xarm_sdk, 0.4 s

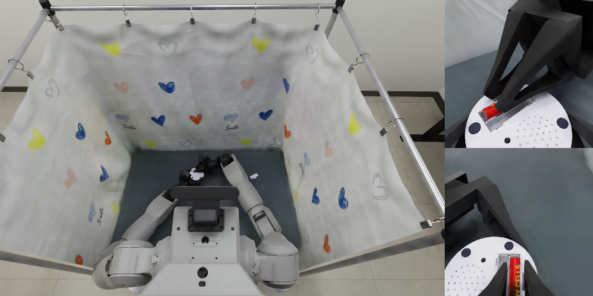R 569 90 51, -2 87 -49, 100 1 -3, 15. L 542 92 33, 75 -62 -24, -63 -77 2, 85. Camera -87 -35 1385, 52 -2 -86, -1 -100 2
right.set_servo_cartesian([568.5, 90.0, 50.7, -176.4, -60.5, 87.4])
right.set_gripper_position(143)
left.set_servo_cartesian([542.0, 92.5, 32.8, 174.9, -75.9, -34.5])
left.set_gripper_position(804)

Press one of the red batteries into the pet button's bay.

right.set_servo_cartesian([568.4, 93.6, 58.6, -176.6, -60.5, 87.4])
right.set_gripper_position(134)
left.set_gripper_position(423)
